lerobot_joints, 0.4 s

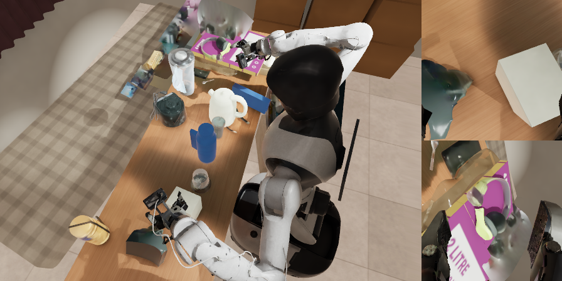R joints -61 44 69 -125 -34 -10 12, 457 -392 280, 86 7 -51, 51 -22 83, 75. L joints 113 -30 -160 -117 -7 -18 -81, 355 449 278, 73 -30 -61, -38 -93 0, 120. Camera 89 596 1165, 23 -45 -86, -89 -45 0
{"right_j1.pos": -61.3, "right_j2.pos": 44.2, "right_j3.pos": 69.2, "right_j4.pos": -124.8, "right_j5.pos": -33.6, "right_j6.pos": -9.8, "right_j7.pos": 12.2, "right_grip.pos": 63, "left_j1.pos": 112.7, "left_j2.pos": -30.1, "left_j3.pos": -160.4, "left_j4.pos": -116.8, "left_j5.pos": -7.2, "left_j6.pos": -17.8, "left_j7.pos": -81.1, "left_grip.pos": 100}

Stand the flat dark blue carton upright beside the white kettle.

{"right_j1.pos": -75.6, "right_j2.pos": 67.0, "right_j3.pos": 67.3, "right_j4.pos": -124.9, "right_j5.pos": -57.6, "right_j6.pos": 2.1, "right_j7.pos": -10.2, "right_grip.pos": 63, "left_j1.pos": 112.7, "left_j2.pos": -30.1, "left_j3.pos": -160.4, "left_j4.pos": -116.8, "left_j5.pos": -7.2, "left_j6.pos": -17.8, "left_j7.pos": -81.1, "left_grip.pos": 100}
